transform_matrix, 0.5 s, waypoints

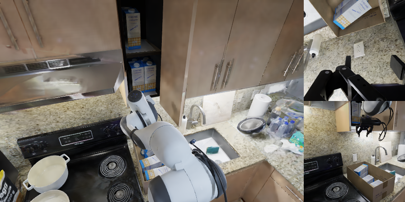R 562 63 485, 48 -17 -86, 32 95 -1, 67. Camera -253 157 1198, 81 -15 -57, -18 -98 -1
matrix: -0.815 0.318 0.484 0.562 0.267 0.948 -0.173 0.063 -0.514 -0.012 -0.858 0.485; gripper: 0.067

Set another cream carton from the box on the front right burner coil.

matrix: -0.566 0.757 0.326 0.620 0.636 0.653 -0.411 0.085 -0.524 -0.025 -0.851 0.269; gripper: 0.085
